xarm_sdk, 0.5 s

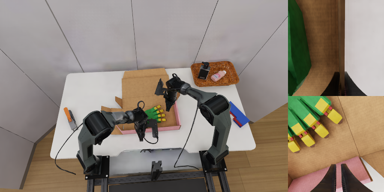R 320 -128 97, 0 -1 -100, 95 -33 1, 6. L 177 54 45, -1 4 -100, -100 -4 1, 3. Camera -147 23 1051, 48 0 -88, -4 -100 -2
right.set_servo_cartesian([319.8, -128.0, 97.0, 179.6, 0.4, 71.0])
right.set_gripper_position(52)
left.set_servo_cartesian([177.1, 53.6, 44.9, 179.2, 2.1, -87.8])
left.set_gripper_position(21)

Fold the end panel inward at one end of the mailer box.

right.set_servo_cartesian([332.6, -117.4, 53.6, 180.7, 0.7, 90.5])
right.set_gripper_position(1)
left.set_servo_cartesian([180.0, 49.6, 46.9, 179.7, 1.1, -87.7])
left.set_gripper_position(0)
